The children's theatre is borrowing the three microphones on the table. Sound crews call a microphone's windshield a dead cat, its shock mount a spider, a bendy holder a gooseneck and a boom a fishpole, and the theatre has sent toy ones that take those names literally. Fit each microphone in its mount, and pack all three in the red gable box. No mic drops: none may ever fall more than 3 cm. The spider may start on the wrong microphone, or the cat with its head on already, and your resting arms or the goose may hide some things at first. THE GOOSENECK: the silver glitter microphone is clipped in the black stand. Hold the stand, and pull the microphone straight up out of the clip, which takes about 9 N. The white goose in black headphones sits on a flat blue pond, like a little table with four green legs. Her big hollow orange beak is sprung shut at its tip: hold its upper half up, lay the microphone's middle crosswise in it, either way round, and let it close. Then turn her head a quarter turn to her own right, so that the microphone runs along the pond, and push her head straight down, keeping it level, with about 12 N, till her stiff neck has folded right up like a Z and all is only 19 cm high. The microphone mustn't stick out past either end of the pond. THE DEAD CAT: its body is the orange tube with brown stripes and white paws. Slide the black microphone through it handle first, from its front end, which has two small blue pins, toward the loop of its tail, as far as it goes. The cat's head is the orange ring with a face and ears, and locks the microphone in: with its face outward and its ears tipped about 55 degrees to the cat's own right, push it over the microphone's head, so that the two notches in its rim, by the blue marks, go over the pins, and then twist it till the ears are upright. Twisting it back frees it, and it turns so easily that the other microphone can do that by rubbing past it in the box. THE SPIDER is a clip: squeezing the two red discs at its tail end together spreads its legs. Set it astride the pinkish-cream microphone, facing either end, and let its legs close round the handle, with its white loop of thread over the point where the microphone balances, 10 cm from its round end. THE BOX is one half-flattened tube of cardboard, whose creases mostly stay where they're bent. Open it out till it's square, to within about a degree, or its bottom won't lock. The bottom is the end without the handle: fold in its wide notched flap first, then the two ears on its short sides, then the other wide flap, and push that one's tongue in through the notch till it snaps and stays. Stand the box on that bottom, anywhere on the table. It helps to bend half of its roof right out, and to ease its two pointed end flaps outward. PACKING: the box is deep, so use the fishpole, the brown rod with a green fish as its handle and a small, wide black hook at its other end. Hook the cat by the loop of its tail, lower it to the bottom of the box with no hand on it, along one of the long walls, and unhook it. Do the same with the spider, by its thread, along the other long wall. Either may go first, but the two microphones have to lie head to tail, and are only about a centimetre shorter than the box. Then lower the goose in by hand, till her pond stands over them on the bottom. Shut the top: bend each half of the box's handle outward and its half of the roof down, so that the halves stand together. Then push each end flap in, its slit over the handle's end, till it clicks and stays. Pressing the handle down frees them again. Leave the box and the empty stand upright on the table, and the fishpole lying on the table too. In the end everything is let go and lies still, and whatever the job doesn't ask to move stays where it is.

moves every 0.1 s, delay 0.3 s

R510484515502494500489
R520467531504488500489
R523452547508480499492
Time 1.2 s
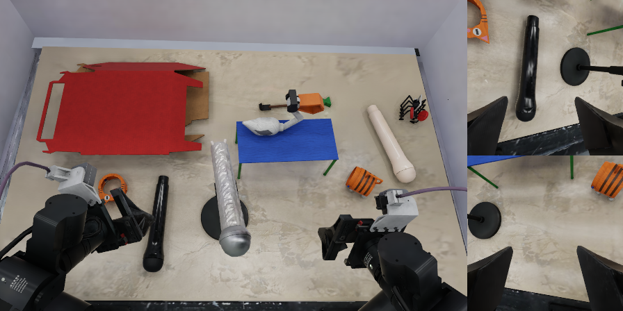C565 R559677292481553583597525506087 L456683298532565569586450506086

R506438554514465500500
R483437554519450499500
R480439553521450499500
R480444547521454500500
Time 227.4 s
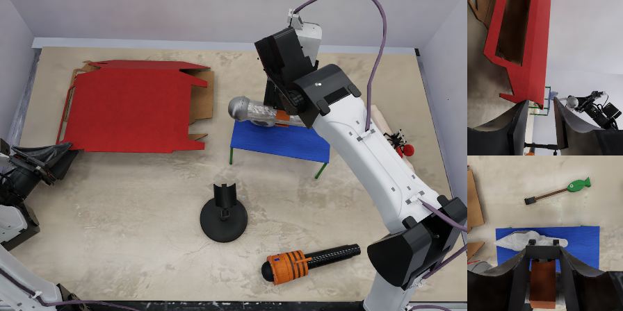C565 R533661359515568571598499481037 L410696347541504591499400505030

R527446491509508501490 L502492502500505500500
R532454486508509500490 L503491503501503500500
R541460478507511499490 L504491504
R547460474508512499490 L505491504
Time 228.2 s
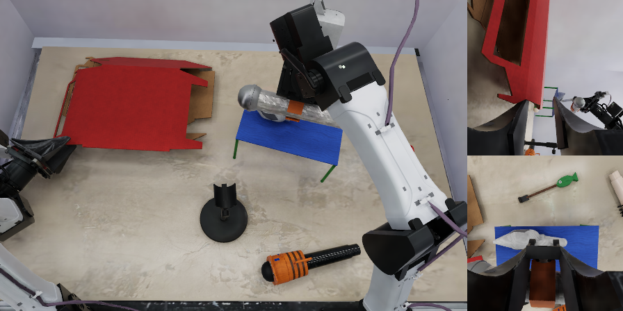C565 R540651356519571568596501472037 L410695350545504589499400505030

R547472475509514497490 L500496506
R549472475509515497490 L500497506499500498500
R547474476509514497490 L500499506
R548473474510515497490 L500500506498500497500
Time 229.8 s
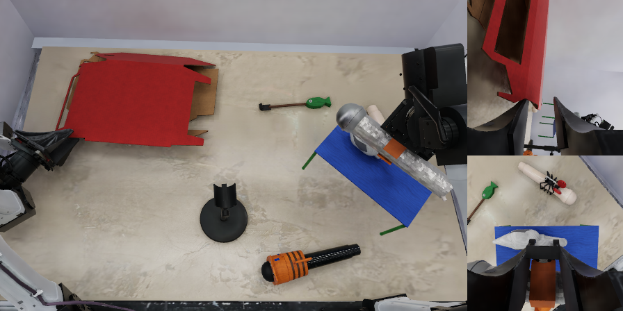C565 R584641326546570554573505432037 L411695354547505588498400506025

R533497466499506493490 L499497501503500501500
R530498469499505494490 L499497500503500501500
R531498465499507493490 L500498500503500501498
R531497464500507493490 L500498500
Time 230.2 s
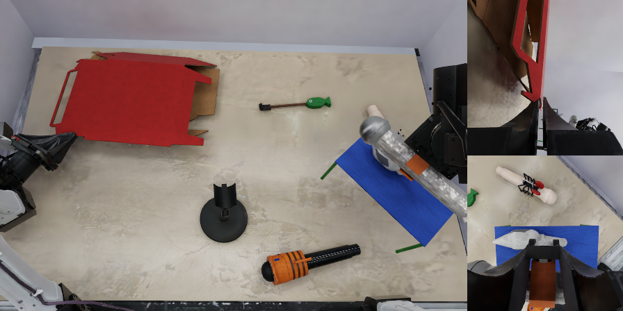C565 R593642318552570548566503425037 L411695354547504588498400506003

R528498467501506493490 L500498500
R531495466503509492490 L500498500
R533492466506510492490 L500497500
R528492475506509492490 L500497500
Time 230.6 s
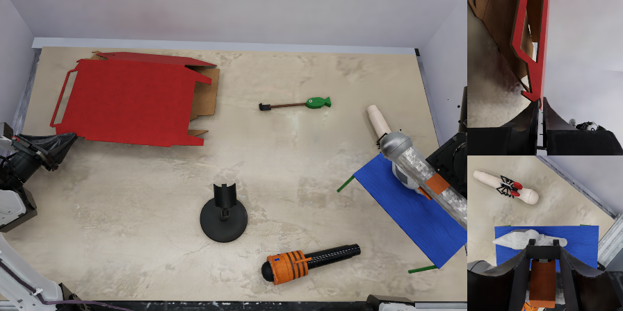C565 R602643308557571542558501419037 L410696354547504588499400505003

R532491477506513491490 L500498497
R535490480505516489490 L500500495500501500498
R531492488504514490490 L500499495
R537491493502518491490 L501500495
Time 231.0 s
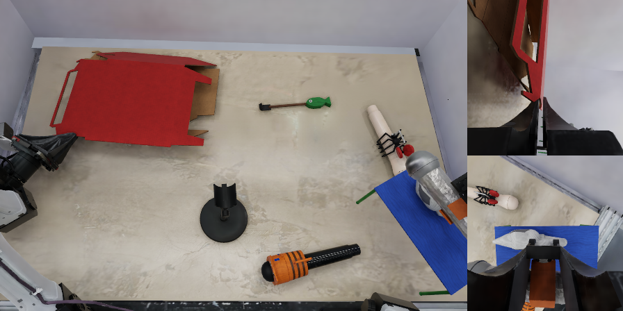C565 R609643297563569535547502412037 L410696354547504588499400505003

R540489499501521491490 L501500495
R547489505501526492490 L501500495
R552486505502530492490 L501500495
R551489505502530492490 L501500495
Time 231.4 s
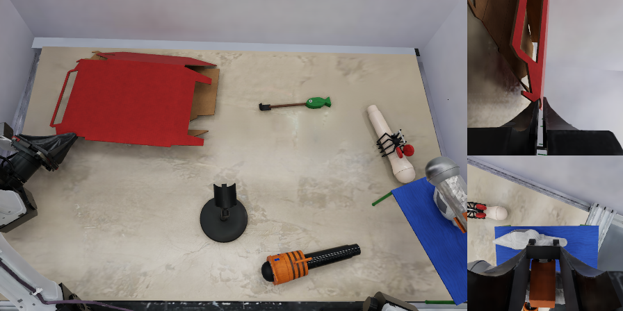C565 R616644292568568526534501406037 L410696354547504588499400504003

R548488502503529492490 L501500496
R536497499504521491490 L501500496
R525506497504514490490 L501500496
R513513495503507491490 L501500496
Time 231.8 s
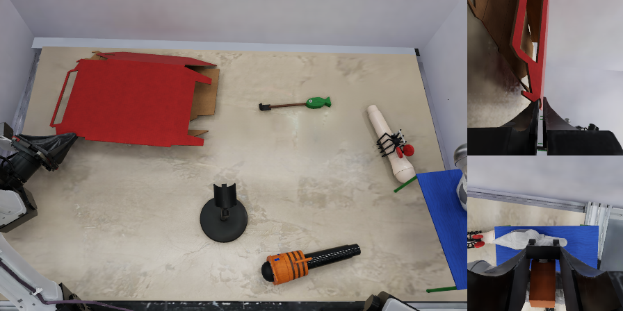C565 R629646297571571506509499400037 L410696354547504588499400504003

R509517495502504491490 L501500496
R509505496503503490490 L501500496
R510502498504502490490 L501499496
R510500499504502490490 L501499497
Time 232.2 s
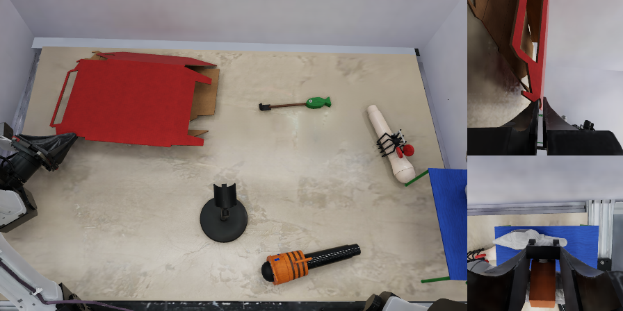C565 R633653298570572497496500400037 L410696354547504588499400504003

R509502499503501491490 L501498499
R508500497502501491490 L502498499
R506498498502501492490 L501498500
R505496498503500493490 L502498500
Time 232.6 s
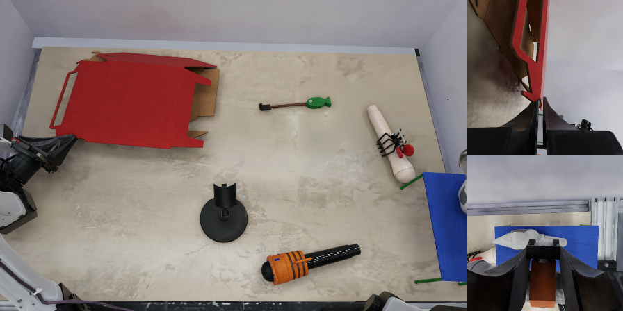C565 R634658298570571497495500400037 L410696353547504588499400504003

R504497498502500494490 L501498500
R504498497502500494490 L502498500
R503500497499499495490 L501498500
R502503497497498496490 L501498500
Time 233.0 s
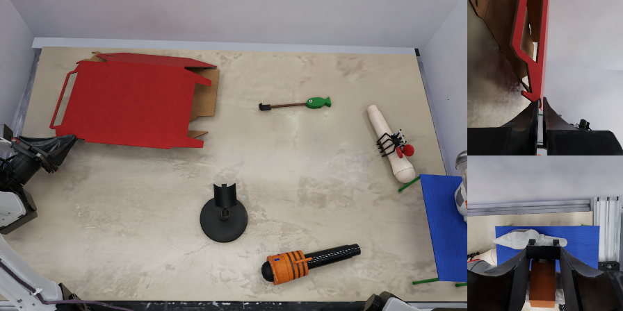C565 R634661298570571497495501400037 L410696353547504588499400504003

R502505496496498496490 L501498500
R502505496496498496490 L502498500
R503505495496498496490 L501498500
R503505496495499496490 L501498500
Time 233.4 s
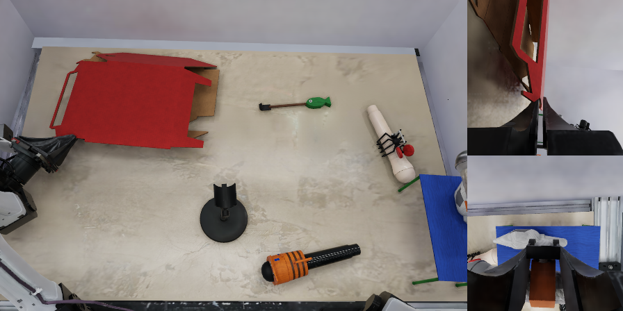C565 R633661298570571498495502400037 L410696353547504588499400504003

R503505496495499497490 L501498500
R503504496495499497490 L501498500
R503504496495499497490 L502498500
R503504496495499497490 L502498500
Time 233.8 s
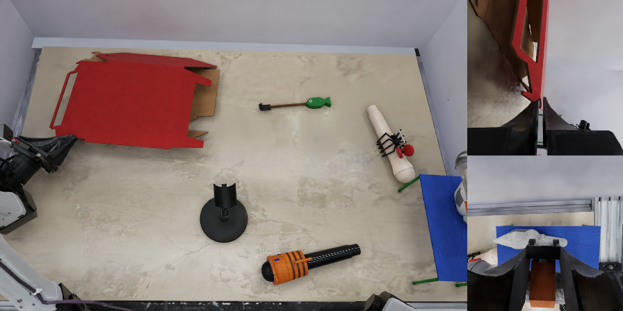C565 R633661298571571499495503400037 L410696353547504588499400504003

R503504496495499497490 L501498500
R503504496495499497490 L501498500
R503504496495499497490 L501498500
R503505496495499497490 L501498500
R503504496496499497490 L501498500
R502504496496499498490 L501498500
R501505496497499499490 L501498500
R501505496497499499490 L501498500
R501505496497499499490 L501498500
R500505496496500500490 L501498500
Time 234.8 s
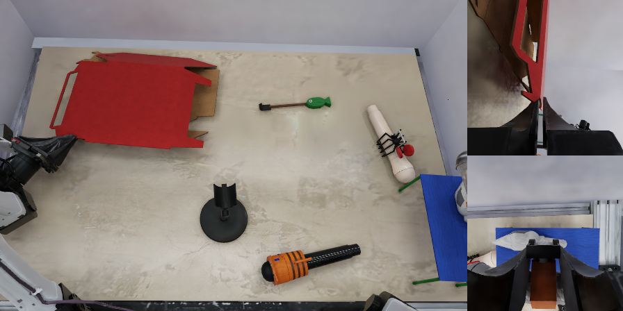C565 R634661298572569498496502400036 L410696353547504588499400504003

R500505496496500500490 L501498500
R500505496496500500490
R500505496496500500490
R500505496496500500490
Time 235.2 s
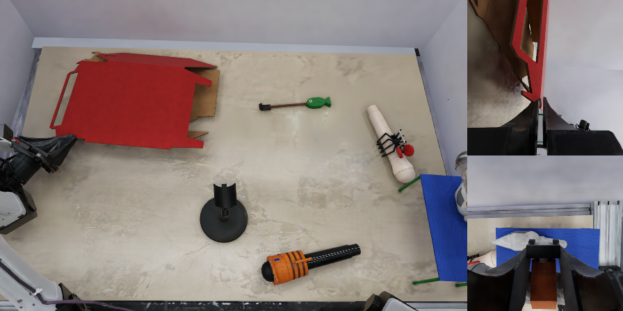C565 R634661298573569499497502400036 L410696353547504588499400505003

R500505496496500500490
R496512496494500504490
R491519496492500508490
R489525494491499509490
R487530492490499511490
R486533490491499511490
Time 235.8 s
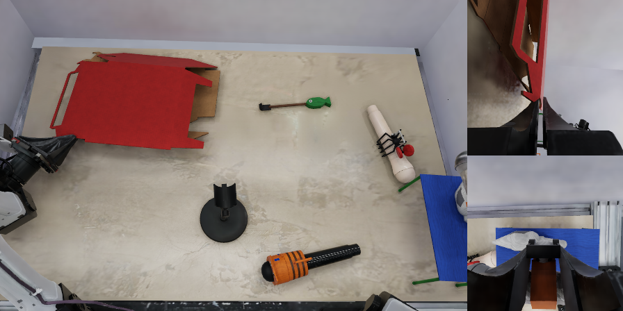C565 R634661298573569499497502400036 L411696353547504588499400505003

R485536489492499512490
R485538491493499511490
R485536493495499511490
R485535496498499511490
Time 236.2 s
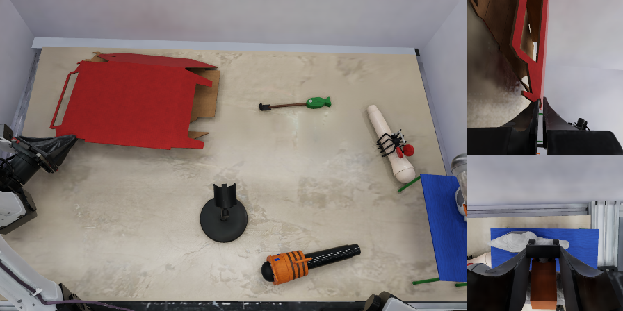C565 R634664297572569495497497400036 L411696353547504588499400505003

R485533497499498510490
R485532498500498510490
R485530498501498510490
R484530494499498511490
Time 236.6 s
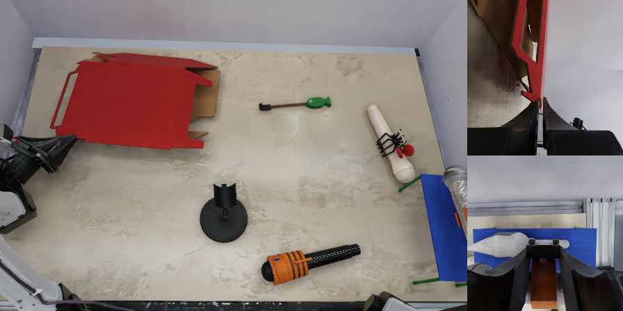C565 R634672295571569491496491400036 L411696353547504588499400505003

R483531492497498511490
R481531490495499512490
R480534488494498513490
R480534488493499514490
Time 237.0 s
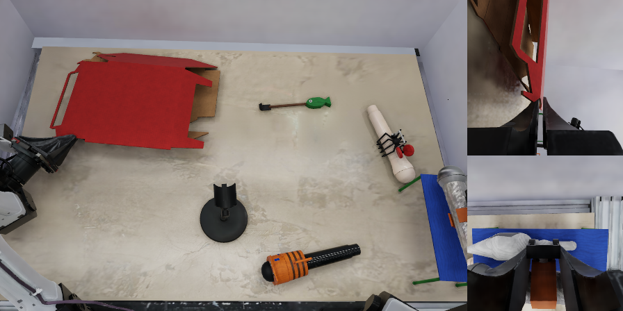C565 R634676296571570494497495400036 L411696353547504588499400505003

R481533488493499514490
R482531487492499514490
R482531487492499514490
R482531488491499514490
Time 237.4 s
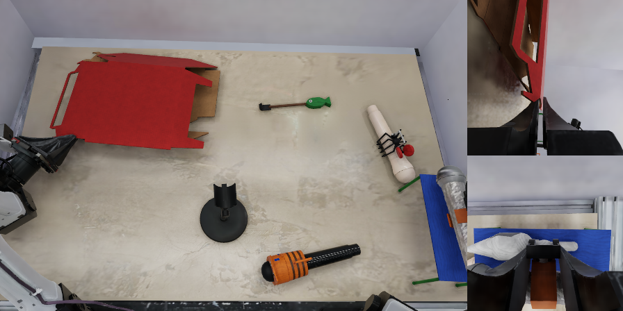C565 R633676296572569496497498400036 L411696353547504588499400505003

R481531488491499514490
R486523491494499510490
R492516493496500507490
R496508496498501503490
R501502499501501500490
R501504500
R500504500
R500504500
R500504500
R500504499
R500504499
R500504500
R500504499
R503491504503500497490 L505499498
R506478509506499492490 L511498495501499500498
R506479509506499492490 L513498493
R506479508506499492490 L513498492
R506480507506500493535 L512499492
R507480505505500493535 L511499492
R506481504505500494531 L511500492
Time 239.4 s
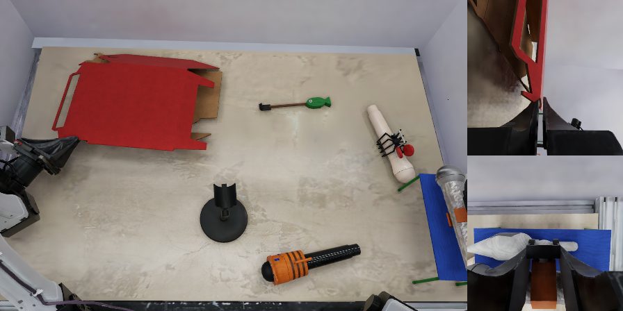C565 R633676297573568497498498400036 L413695352547503588499400504003

R504482503504500495500 L511500492
R492473501501500498500 L511501492
R480464498499501501500 L511502492
R481465498 L507502495
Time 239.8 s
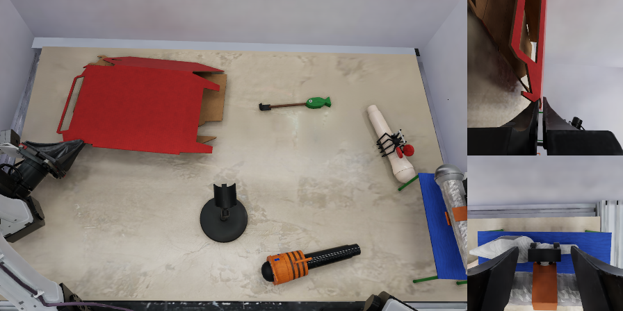C565 R634675298575567498497500400070 L417695349547503588499400503003

R478464496498502502500 L504502497
R476467492496503503500
R477467494496503503500
R474473505499502506500
